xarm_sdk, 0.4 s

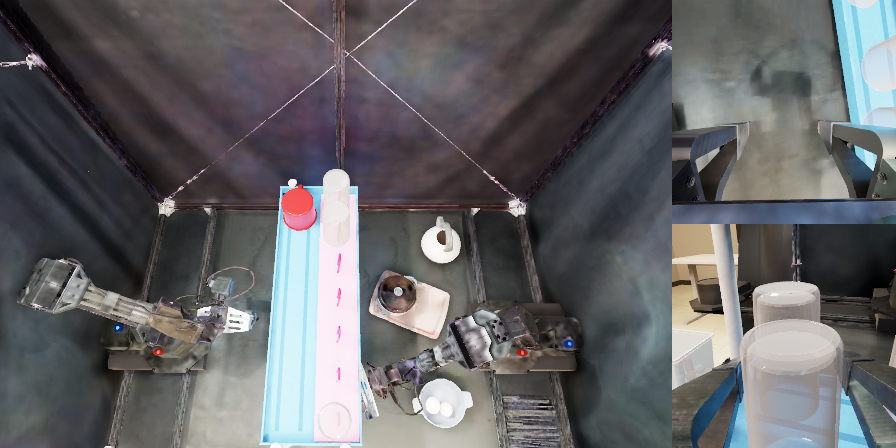R -171 29 129, -33 94 13, 94 33 1, 55. L 44 273 83, 36 -28 -89, -17 -96 23, 62. Camera -208 -7 1213, 43 2 -90, 1 -100 -1
right.set_servo_cartesian([-170.5, 28.8, 129.4, 5.9, -82.4, -76.8])
right.set_gripper_position(749)
left.set_servo_cartesian([44.0, 272.8, 83.2, 165.5, -23.1, -4.3])
left.set_gripper_position(842)

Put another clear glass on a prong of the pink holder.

right.set_servo_cartesian([-167.7, 20.8, 174.1, 6.0, -82.4, -76.9])
right.set_gripper_position(548)
left.set_servo_cartesian([44.0, 272.7, 83.2, 165.5, -23.1, -4.4])
